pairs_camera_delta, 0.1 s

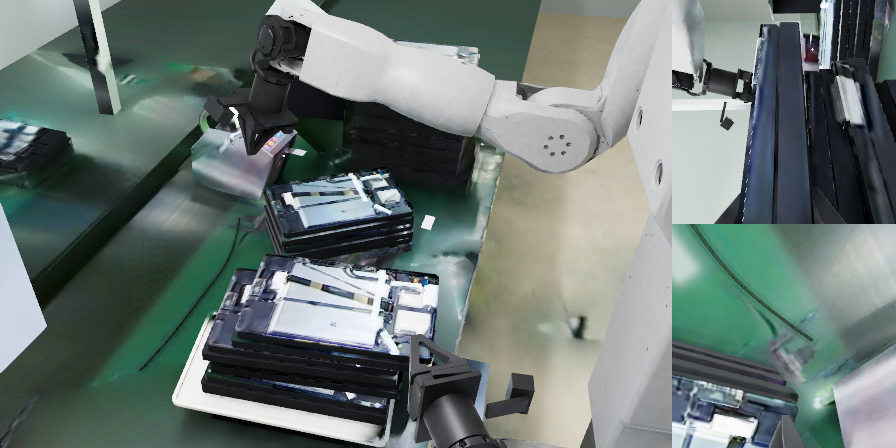R -142 -128 1117, -31 75 59, -59 -64 49, 0. L 101 153 793, -25 -59 77, -2 80 60, 27. Camera 788, 1 -79 -62

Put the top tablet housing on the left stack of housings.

R: position x=+0 y=+0 z=+0 | L: position x=-1 y=+7 z=+2 rotation rx=+0.0 ry=-0.4 rz=-1.7 grip=-27
